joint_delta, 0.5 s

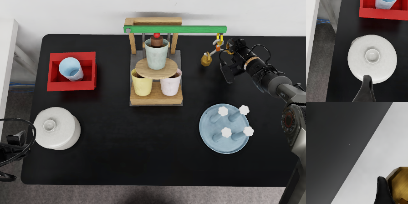R joints -7 137 -81 -43 -23 -84, 579 -304 101, 81 16 -56, 42 51 75, 37. L joints 6 51 -45 -2 55 0, 228 314 327, 55 4 -84, 8 -100 0, 57. Camera 149 -6 859, 28 -1 -96, -2 -100 0

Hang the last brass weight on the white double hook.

R487526443333484779487 L500500500500500500501
